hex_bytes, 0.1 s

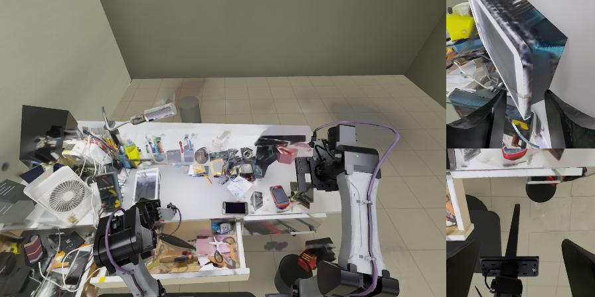R 281 582 372, -2 89 46, 100 1 1, 87. L -367 849 468, -16 42 89, 8 91 -41, 40. Camera 886, -1 73 69, 100 1 0

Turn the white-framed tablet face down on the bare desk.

80080080080080080000080080080080080080099C
